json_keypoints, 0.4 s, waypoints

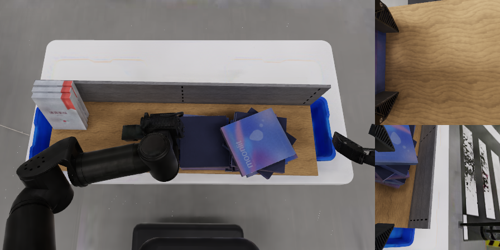R 357 -363 385, 67 34 -66, 25 -94 -23, 104. L 377 42 91, -1 -15 -99, 100 1 -1, 91. Camera 165 3 1002, 30 1 -95, 2 -100 0
{"right": {"points": [276.6, -404.6, 464.2, 341.0, -305.1, 399.2, 372.1, -421.8, 370.1]}, "left": {"points": [378.0, 60.0, 209.1, 432.1, 42.4, 89.9, 321.5, 41.2, 91.2]}}

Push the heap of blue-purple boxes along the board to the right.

{"right": {"points": [276.6, -404.7, 464.1, 340.9, -305.2, 399.0, 372.0, -421.9, 369.9]}, "left": {"points": [377.0, 41.2, 210.8, 430.1, 20.9, 91.7, 320.3, 21.0, 93.4]}}
